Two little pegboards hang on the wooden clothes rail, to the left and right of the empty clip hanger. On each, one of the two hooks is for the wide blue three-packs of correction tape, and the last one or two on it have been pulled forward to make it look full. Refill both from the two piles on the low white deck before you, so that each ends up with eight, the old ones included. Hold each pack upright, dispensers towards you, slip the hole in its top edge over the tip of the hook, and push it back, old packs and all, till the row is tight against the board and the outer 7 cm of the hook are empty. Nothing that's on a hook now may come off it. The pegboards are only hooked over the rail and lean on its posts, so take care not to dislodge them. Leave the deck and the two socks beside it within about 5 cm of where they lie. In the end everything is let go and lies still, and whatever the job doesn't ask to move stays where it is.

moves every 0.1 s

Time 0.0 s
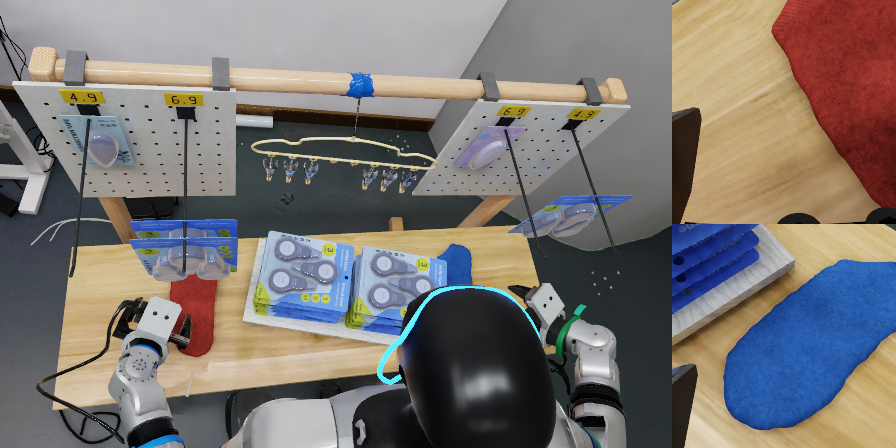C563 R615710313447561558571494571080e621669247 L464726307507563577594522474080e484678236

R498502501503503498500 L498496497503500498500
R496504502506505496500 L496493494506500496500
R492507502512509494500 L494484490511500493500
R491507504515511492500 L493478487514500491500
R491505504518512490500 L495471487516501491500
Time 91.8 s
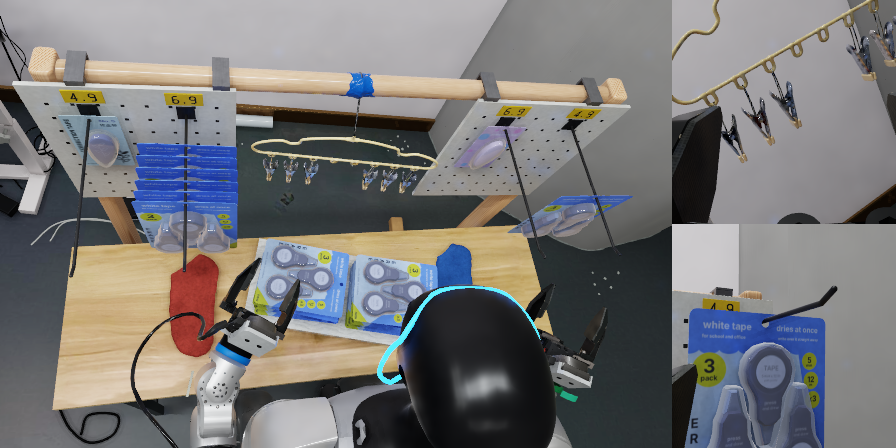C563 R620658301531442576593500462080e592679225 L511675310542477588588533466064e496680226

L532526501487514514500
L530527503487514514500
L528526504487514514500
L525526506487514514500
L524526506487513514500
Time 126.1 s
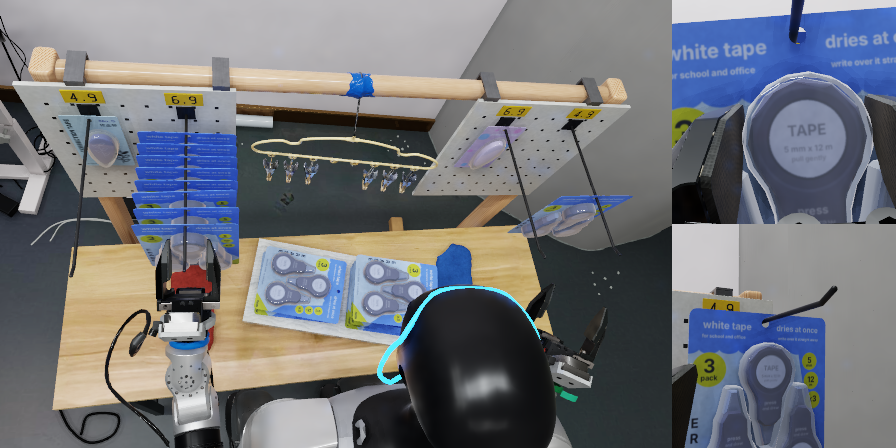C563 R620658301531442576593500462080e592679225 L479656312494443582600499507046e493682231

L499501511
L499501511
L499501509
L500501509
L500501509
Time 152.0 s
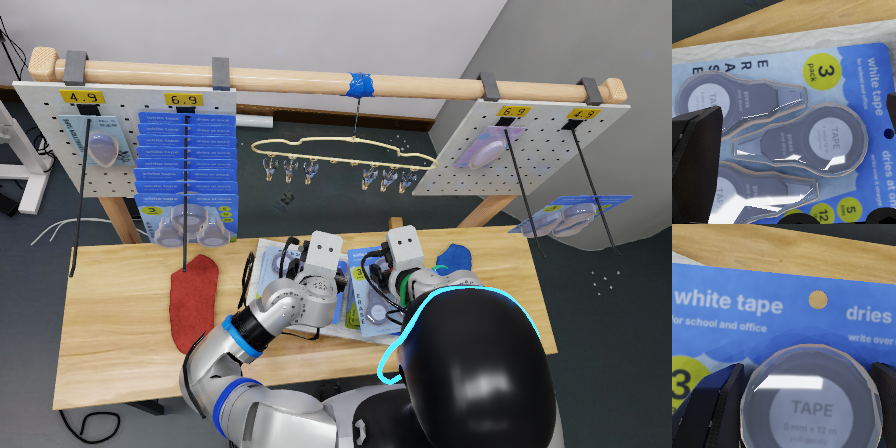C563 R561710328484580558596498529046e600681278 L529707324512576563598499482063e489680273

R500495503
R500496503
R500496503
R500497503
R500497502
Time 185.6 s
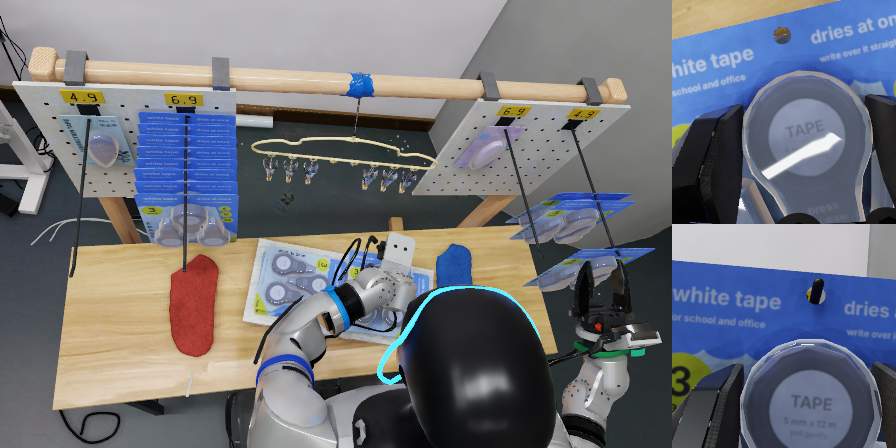C563 R630654314488449585599492510046e613675237 L563723329513585552597499477047e519678287

L502499498
L502499498
L502499498
L502500499
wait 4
R500501504 L500500500500500500518
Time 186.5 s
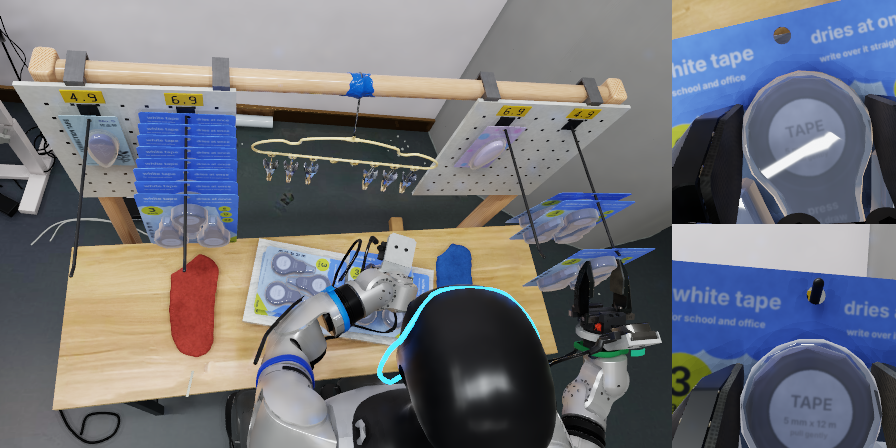C563 R630654314488449585599492510046e613675237 L564723329513584552597500477047e519678287

R501503508 L500500500500500500518
R500503516 L500498500500501500514
R500503522500500500490 L500495500
R499502529 L501488500500507500500
R499502532500500500490 L500480501500511500500
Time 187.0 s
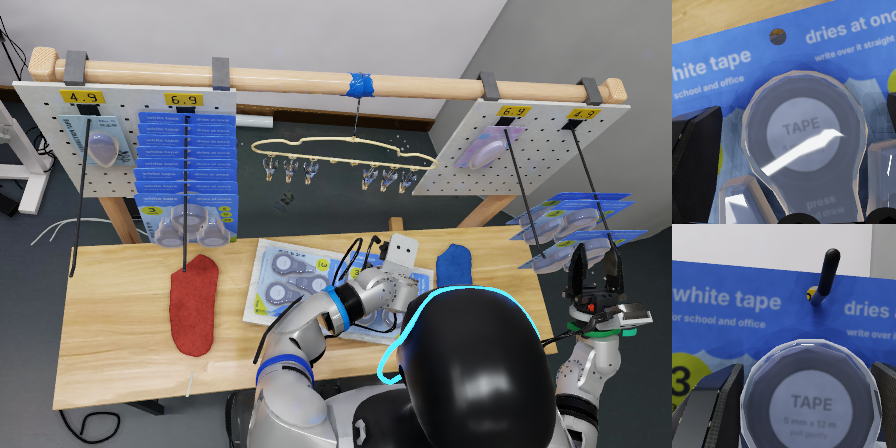C563 R629654323488447584599493510046e614677245 L564721329514584552596501472064e518678287

R498503534 L493476503500508499500
R498502534 L487477503501502498500
R499502526 L476479503503497496500
R500503517 L468480503504495496500
R500503509 L475484502503497496500
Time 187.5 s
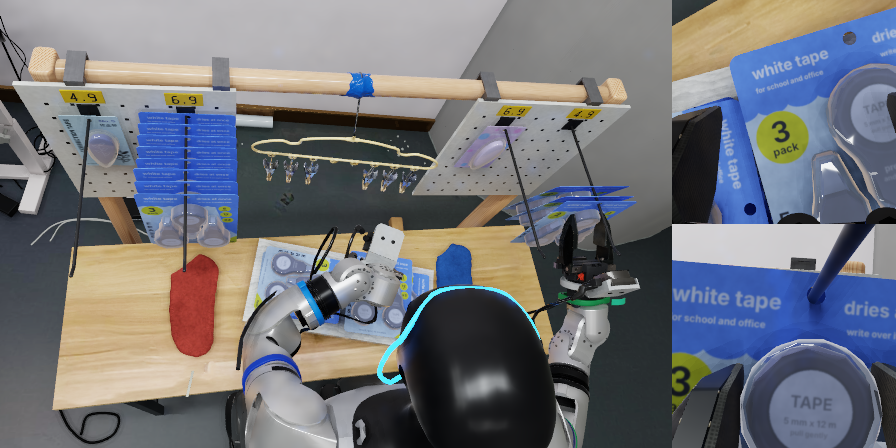C563 R629654334488447584599494510046e615678255 L554714329516582555596501471064e508677287

R499501505500500499519 L475488501504497496500
R499500503500500499519 L468494499504496497500
R499499502500499499514 L470496499503496498500
R500502496 L473495498504496497500
R500503490 L468497497504495497500e475506479
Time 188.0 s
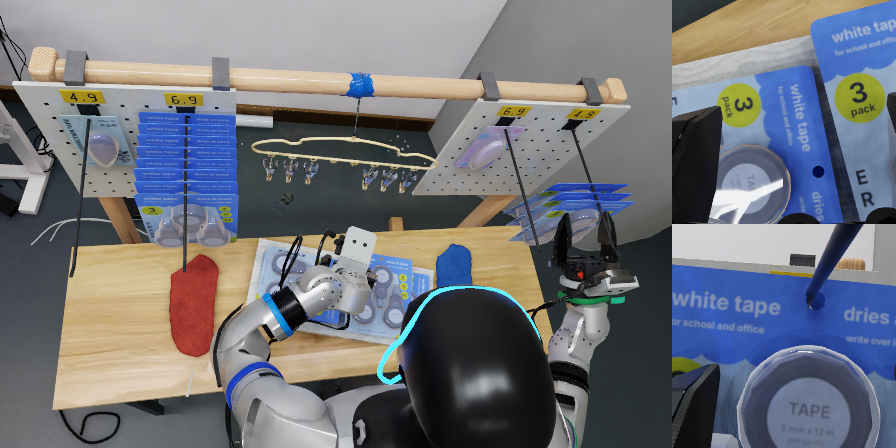C563 R629655334488447584599493510064e615678255 L541713327515580558597500475064e498679282

R500502489 L469497498504495498500e477505480
R493510488495501501500 L473496500505495498500
R487522487488502502500 L473501498505495498500
R479531486483501502500 L476504497504495499500
R476531487482500502500 L486503499504497499500
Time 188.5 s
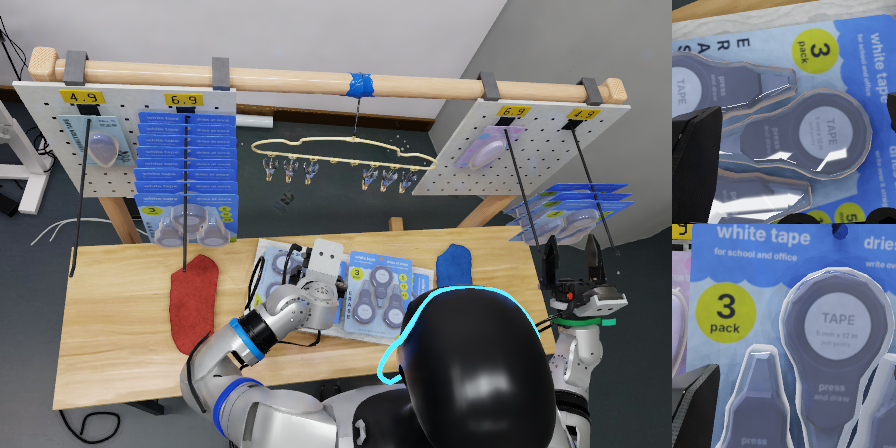C563 R625664327491461591600495508064e614677244 L530716323512578561598499481064e489680273

R480524490486500502500 L493501501503498499500
R480525491484501502500 L493500502502498500500
R479529490482502502500 L496498502
R482525492485501501500 L496498502
R480525495485501501500 L496498502
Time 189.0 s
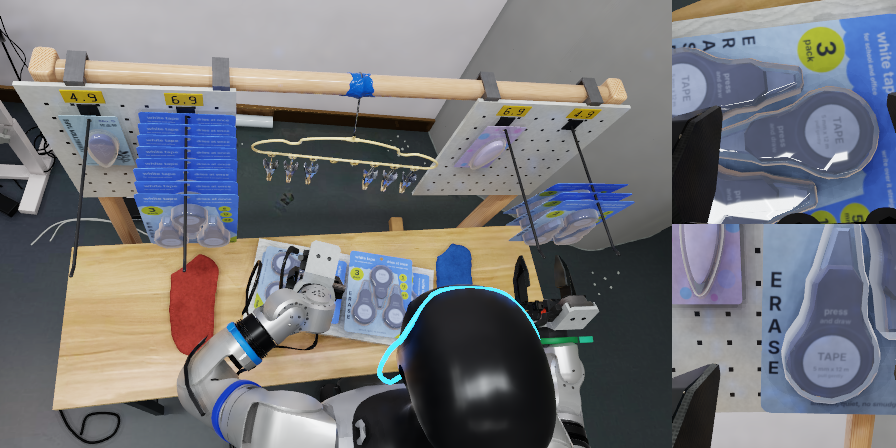C563 R618674323493482598600499507064e612674234 L530716323512577562598499482064e489681272

R478529496482502501500 L496499502
R481525495484501501500 L497499502
R479526498484501501500 L498499501
R477530500482501501500
R479527500484501501500
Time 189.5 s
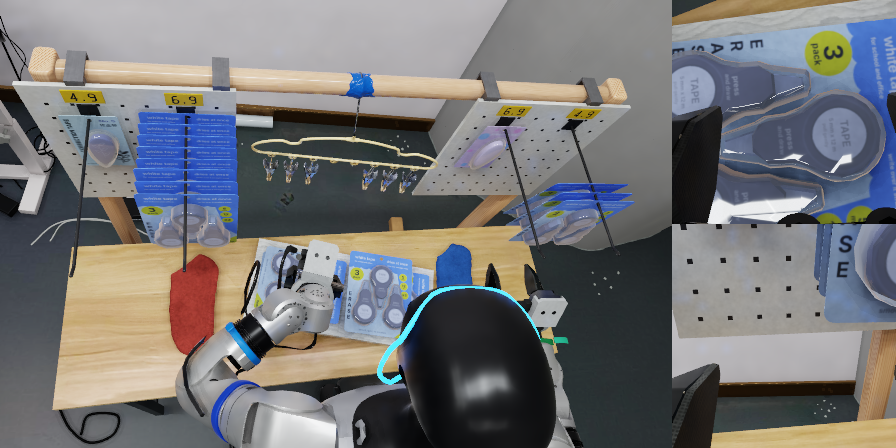C563 R610684322495504600600501505064e612672232 L529716324512577563598499483064e488681271

R477528501483501501500
R474529503482501501500
R476526503484500501500
R475526503483500501500
R472529504481501502500
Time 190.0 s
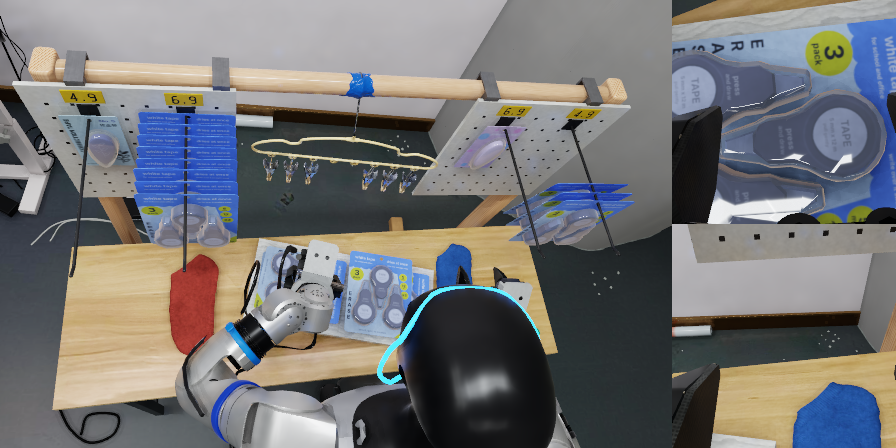C563 R600695324497527596600501502064e613674236 L529716324511577563599499483064e488680271

R474524504483500502500
R473526502481500501500
R470528502479500500500
R472523502483499501500
R470526498481498500500
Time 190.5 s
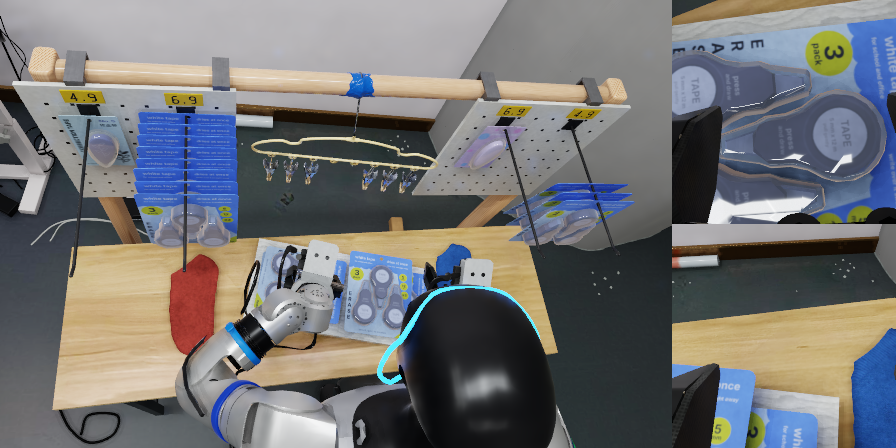C563 R588704327498551586600502501064e611681250 L529716324512577563599499483064e488680271

R468526500480499499500
R470522500482499499500
R470523497481498499500
R473520497482499499500
R470517499483498500500
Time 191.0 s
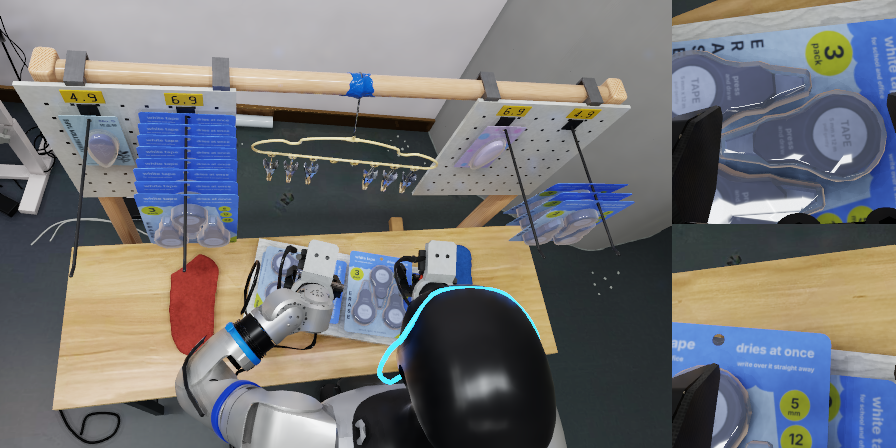C563 R575711329499570571600501500064e601686263 L529716324512577563599499483064e488680271

R479514496488498499500
R482511496490498499500
R484508498491498499500
R482507499491498500500
R485506498493498500500
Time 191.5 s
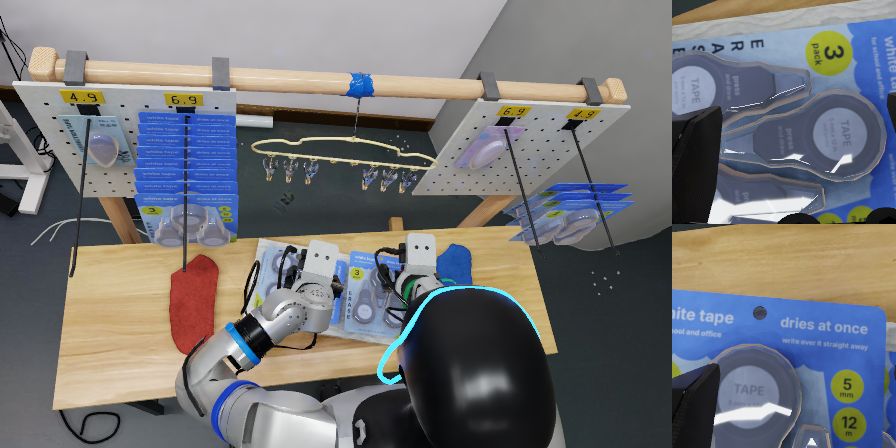C563 R569714328500579561600499500064e594687270 L529716324512577563599499483064e488680271

R486505498494498500500
R489503499496498500500
R488503499496498501500
R488502500496498501500
R486502500495498501500
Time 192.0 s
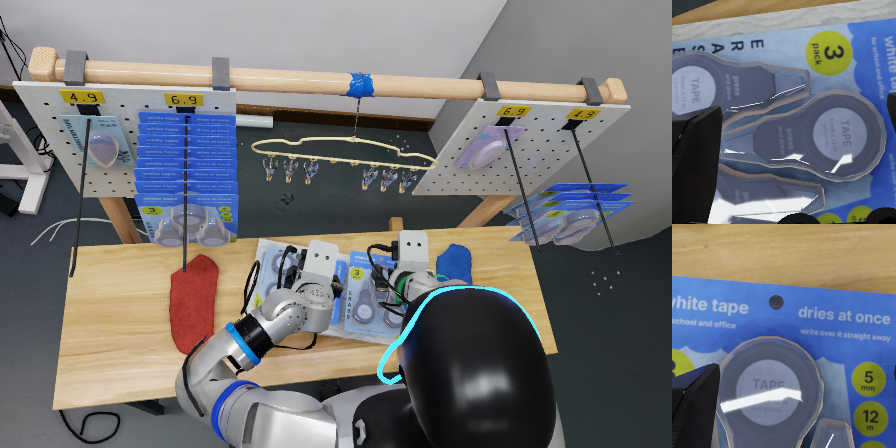C563 R568716328502583556600498500064e592687272 L529716324512577563599499483064e488680271

R488501500497498501500
R491501499
R493499499
R493499500
R493499500
R493499500
R495499500
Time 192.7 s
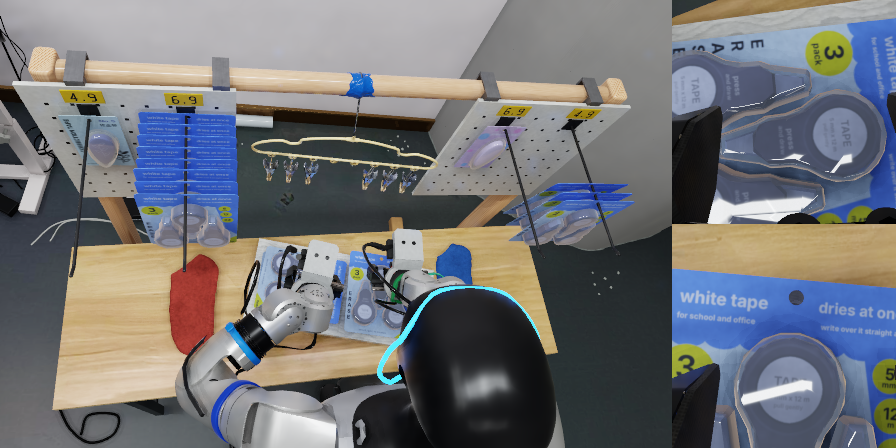C563 R565717328501584554600499500064e590687273 L529716324512577563599499483064e488680271

R497499500
R498499500
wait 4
R498507500
R496513501
R498517502
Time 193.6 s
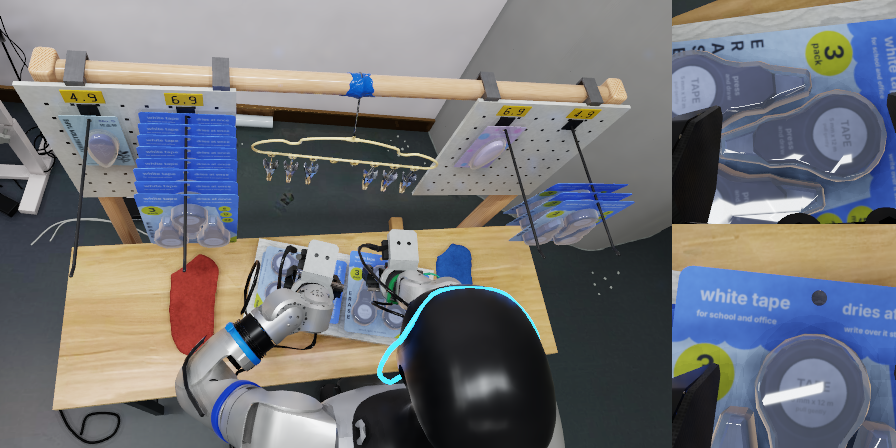C563 R563718328498584554600500502064e590687273 L529716324512577563599499483064e488680271

R500519500
R502515499
R503512499
R503507500499501499495
R504505499499501499495
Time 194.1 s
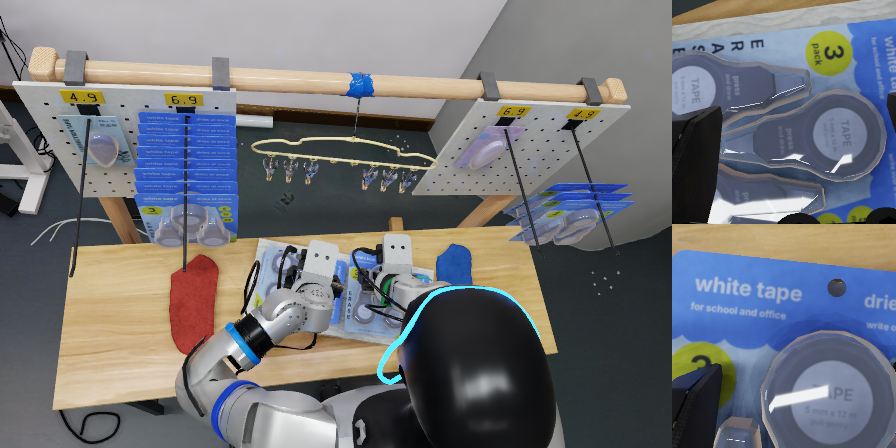C563 R562723328499585553600500502061e590687273 L529716324512577563599499483064e488680271

R504503499
R503501500
R503501500
R503501500
R503501500500501499468
R503501500500501499468
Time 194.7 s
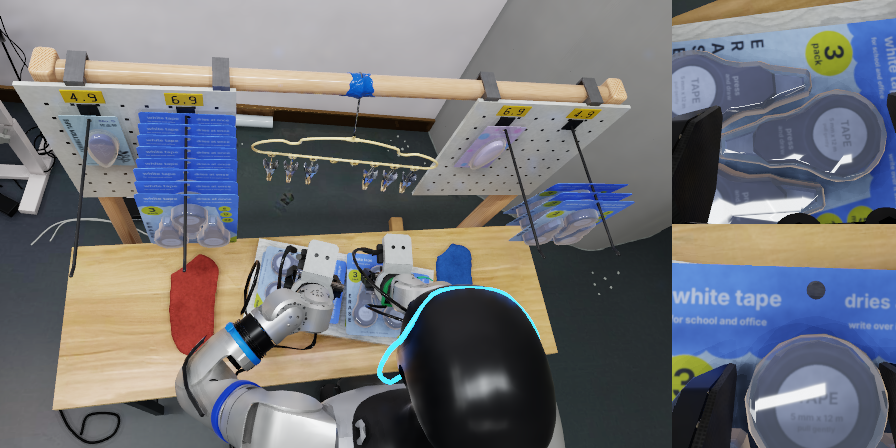C563 R562723328499585553600500502052e590687273 L529716324512577563599499483064e488680271

R502501499500500499477
R501501499500500500482
R501501499500500500482
R501501499500500499482
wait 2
R500498500
R500494500502500500490
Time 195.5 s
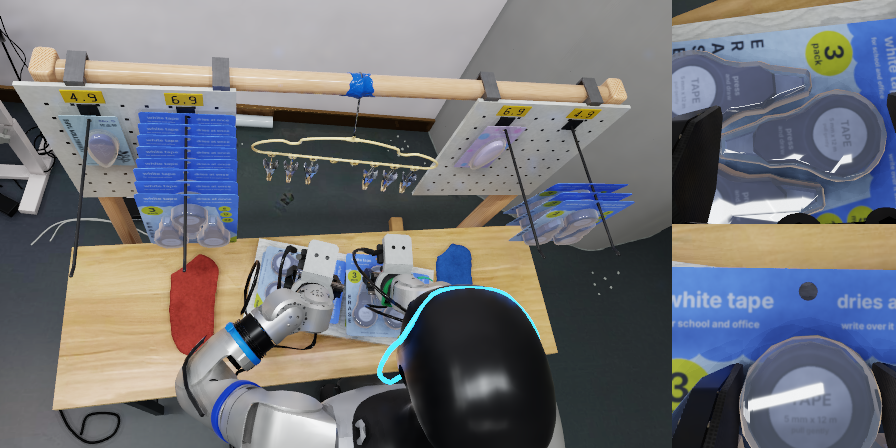C563 R563723328500584554600499502047e590687272 L529716324512577563599499483064e488680271

R500485500506500499490
R499477502512500499490
R497479504510499500490
R496487504506499501490
R496493503
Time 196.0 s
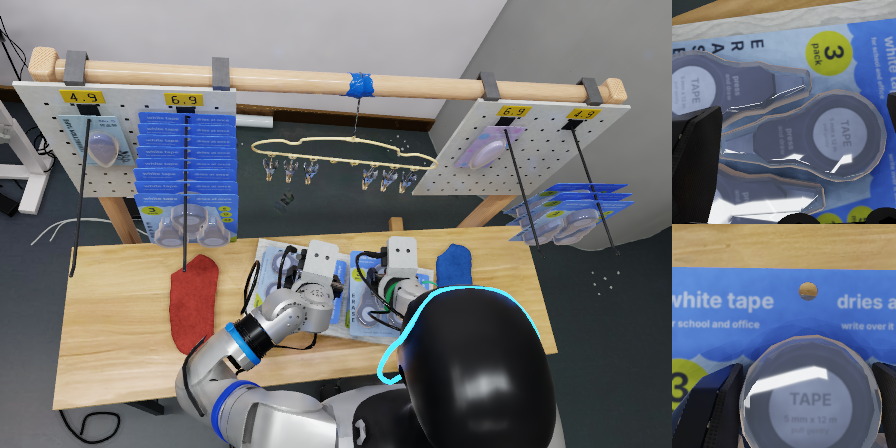C563 R564719328501579561600497502047e591688270 L529716324512577563599499483064e488680271

R497495502
R497496502
R497496503
R497497502
R498497502
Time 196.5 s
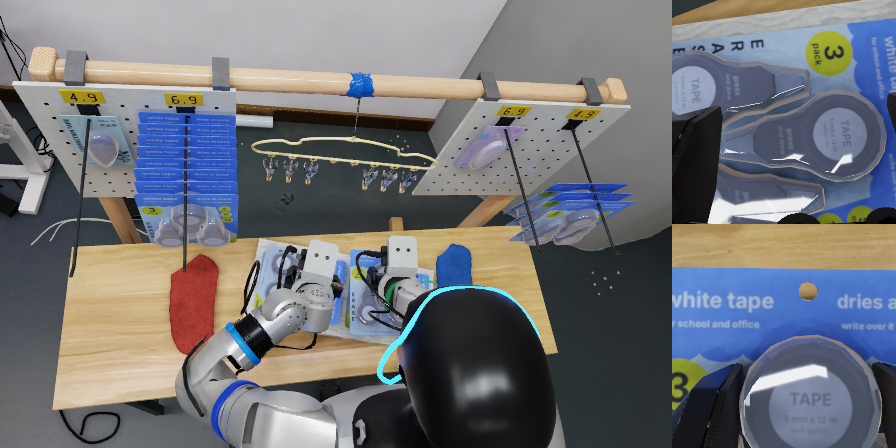C563 R564718328501579561600497502047e591688270 L529716324512577563599499483064e488680271

R499498501
R499498501
hold
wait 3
R505493494505499501490
R511486487509499502490
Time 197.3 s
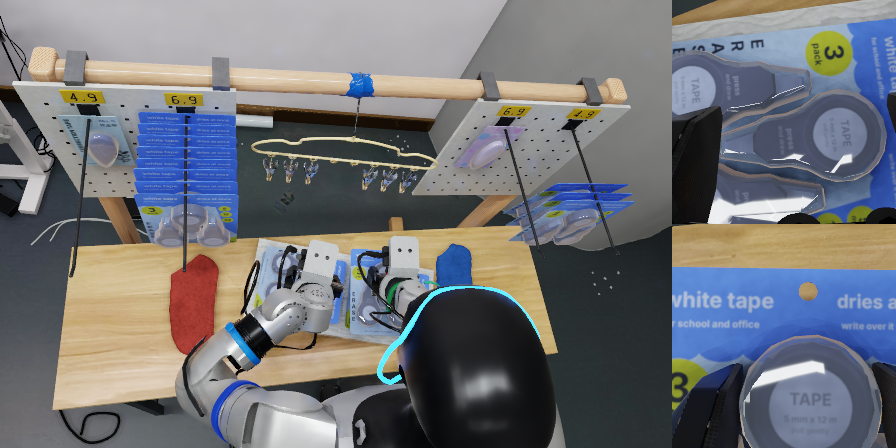C563 R564716327500577564600499502047e593688268 L529716324512577563599499483064e488680271

R517478482515497503490
R519472481519496503490
R515476486516497501490
R516475489518498502490
R523476489519499503490
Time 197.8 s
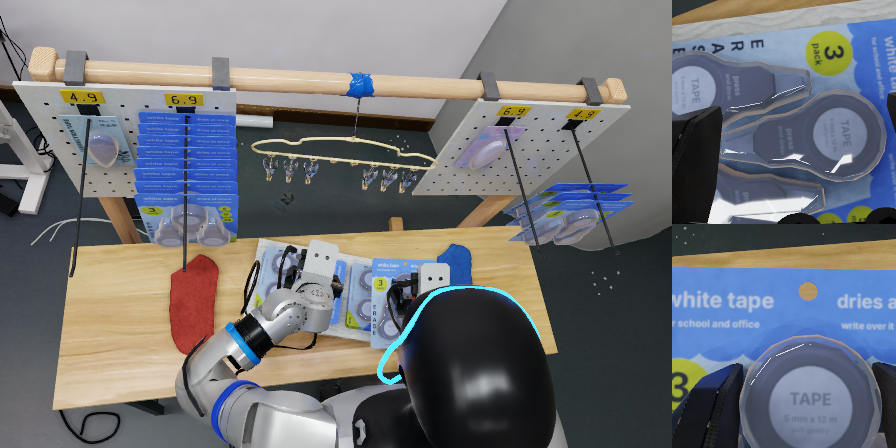C563 R573708320494561579600502506047e604685253 L529716324512577563599499483064e488680271

R524480491517500502490
R522478494518500503490
R529477496520501502490
R528482495517501500490
R528478497519500499490 L510497499499503501500
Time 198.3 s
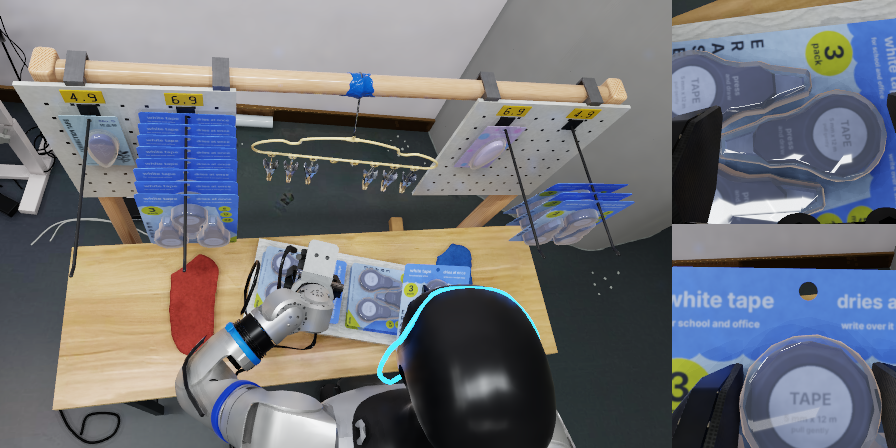C563 R584701316492541591600505506047e612675236 L529716324511577563598500483064e489680272

R532479493520499499490 L520494498498507502500
R530483493517499498490 L521495497498507502500
R527481493517499497490 L526496495496510503500
R525481491516499497490 L533495495496512503500
R528483487515499497490 L540493495496514503500
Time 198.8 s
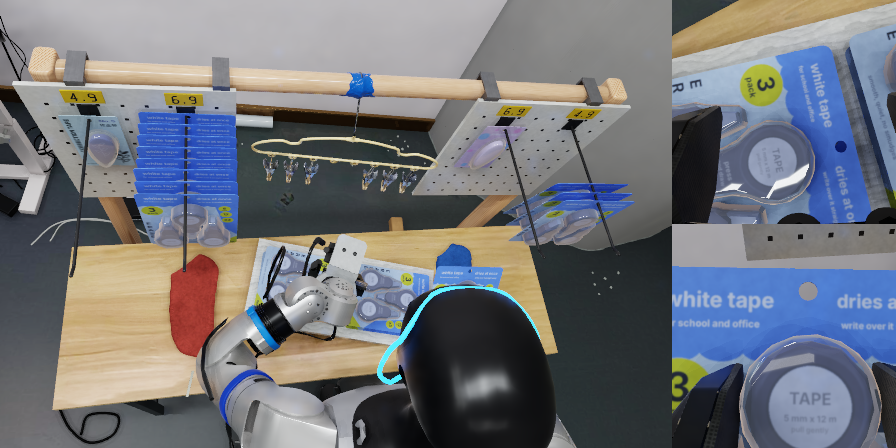C563 R595693314491517598600505508047e612669228 L541711325518578560595501470064e495680279

R529481488516500498490 L538497493496514505500
R530478488517501498490 L540499493496515506500
R529479487516501499490 L539499494497515506500
R530477486516501499490 L539500494497515506500
R532475486516502499490 L539502493498515507500
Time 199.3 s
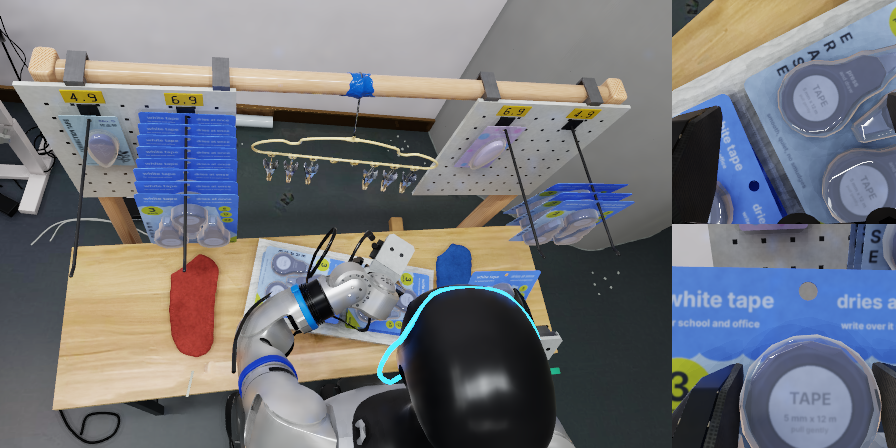C563 R605684311490494599599503510047e610668225 L556709324524581554588506452064e507677287

R532476487514503499490 L536503494498514506500
R532475488513503499490 L532504494498514506500
R533473488514502498490 L528505496499513506500
R535470489515502498490 L530504494500514506500
R526480491510502497490 L519504496500510504500
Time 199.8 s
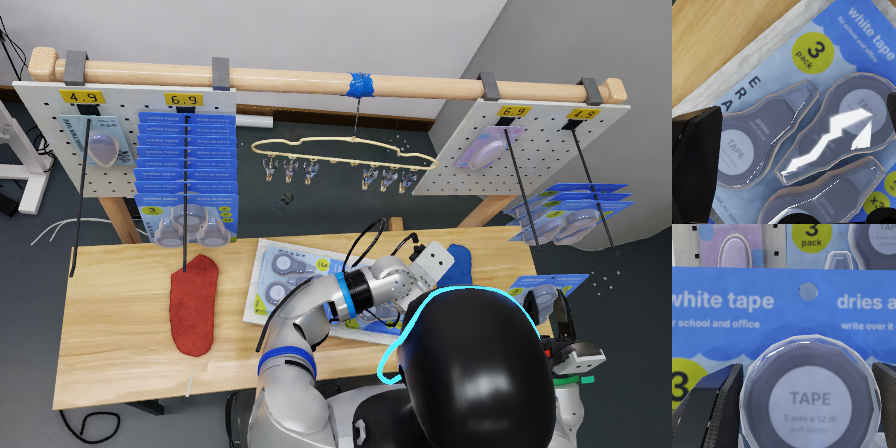C563 R617672307491468594599503510047e611668226 L573710321530584545574510433064e520671293

R526479492508502497490 L518504496500511504500
R527476492509501497490 L521504495500514504500
R527476493509502497490 L521503495501514504500
R526477495509502498490 L519506495501516504500
R525478497508502497490 L520507495500518504500
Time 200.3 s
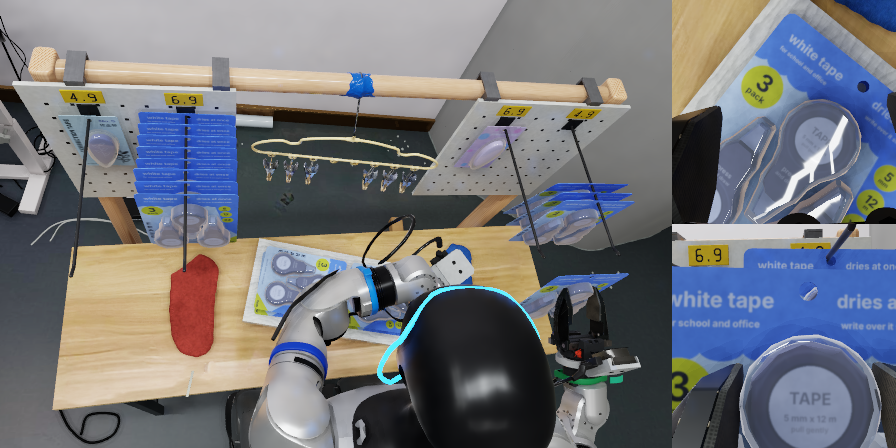C563 R626662306491455589599501511047e614667229 L581712319535586538558511420064e526666294

R522481500507502498490 L518507496500521504500
R518486502505502498490 L515507497499522503500
R512494504502502498490 L508507500499522502500
R508498505499502498490 L506507501498522501500
R505500504498502498490 L501508500497522500500
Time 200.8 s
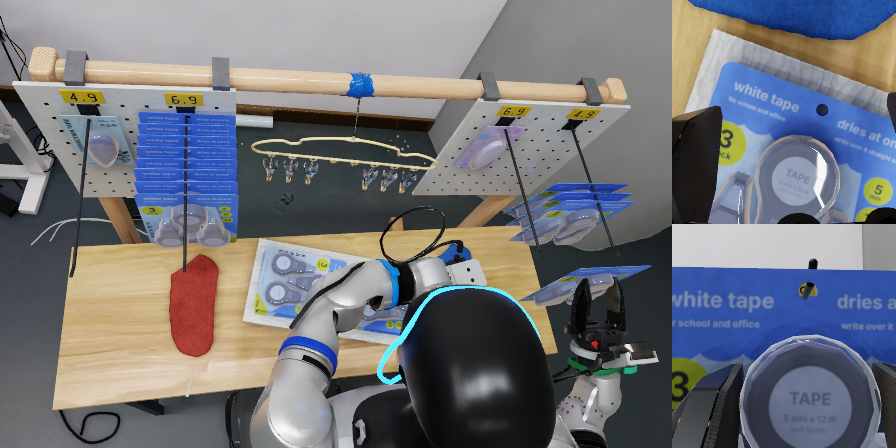C563 R630657308492448585599501511047e616668233 L587715317544587520528507404064e531659296

R504501503498502497490 L496508504498521500500
R503501502498501497490 L492509502497521498500
R503502500498501497490 L489508503497519498500
R504501499498501497490 L492505503498514498500
R504501498498501498490 L493505502499510498500
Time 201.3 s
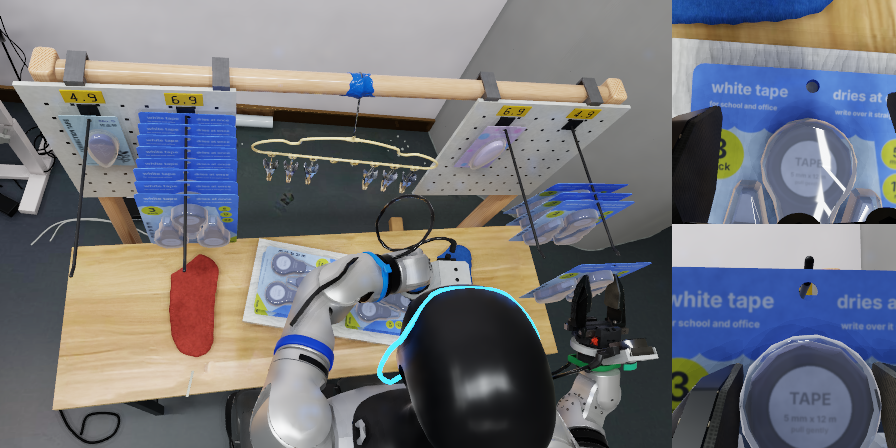C563 R630657309492448585599501510047e616669234 L584718317550586502503501400064e528658297

R504501498498502498490 L493504503500508498500
R503501498498501497490 L491504504500507499500
R503500498499501497490 L494504502500507499500
R503500499 L496502503500504499500
L495502504500503499500
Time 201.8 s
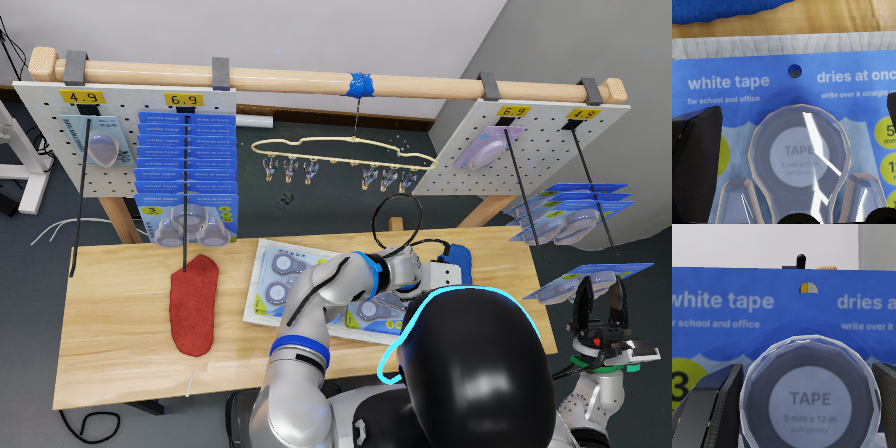C563 R631657309492449586600500509047e617668234 L582720315553585494492498400064e525659298

L493502505500504499500
L494502504501503499500
L497501505
L498500505
L500499504
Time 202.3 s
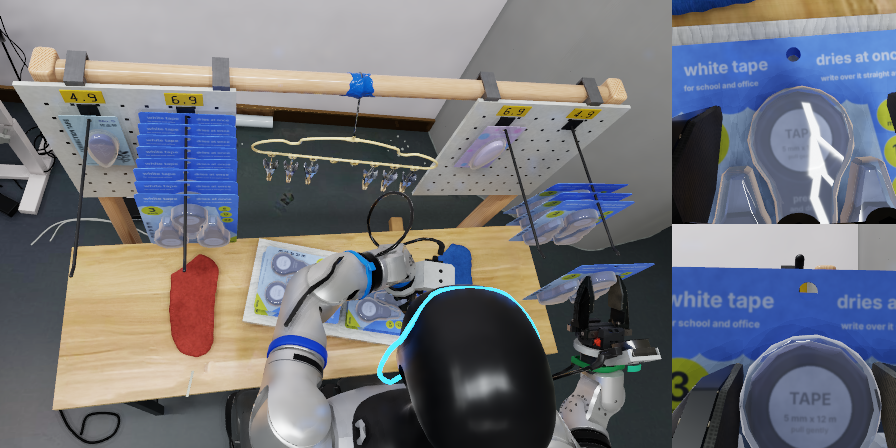C563 R632657309492449586600499509047e617668233 L580721316554584491489497401064e524660298

L500499504
L500499504
L500499504
L500499503
L500499502
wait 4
R499497500 L499506500500502500500
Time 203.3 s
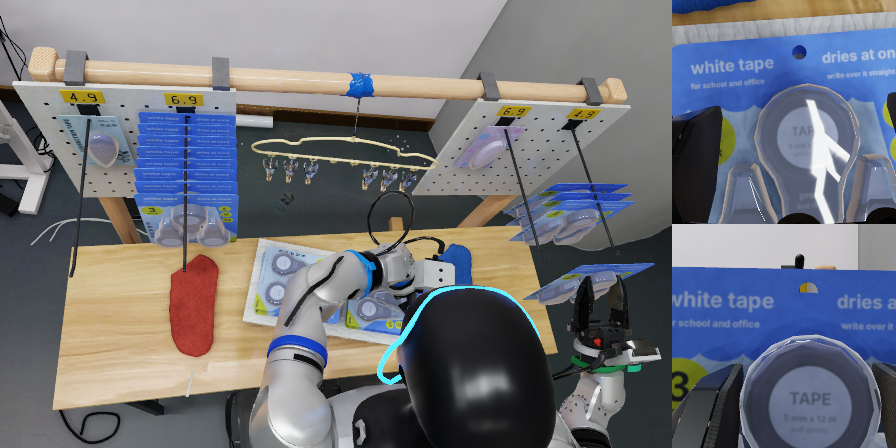C563 R632657309492449586600499509047e617668233 L580721316554584492489498401064e524660298

R498493500 L499513500500503500500
R497490501 L499517500
R497488502 L498518500
R498492503 L498513500
R498495503 L498510500
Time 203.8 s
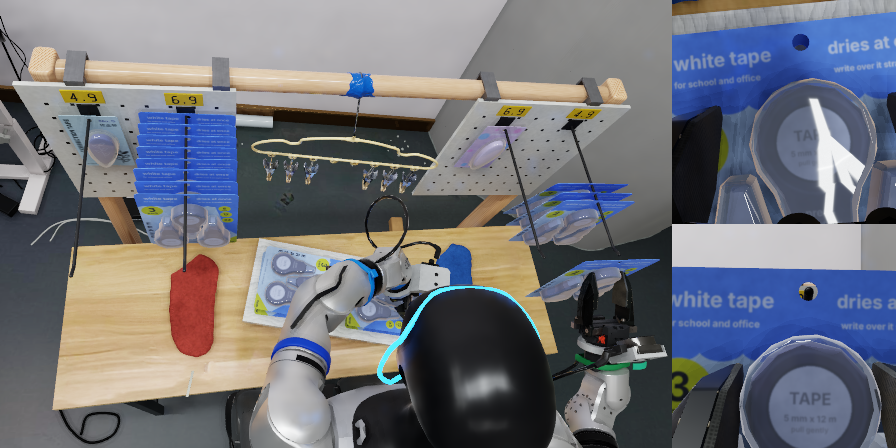C563 R631654309491449586600498509047e618666233 L580727316554584492487499401064e527664295

R499498503 L498506500500501500495
R499498504 L499504499499501500495
R499499504 L499502498499501501466
R499499505 L499502497499500501468
R499500505 L498503498499500501481
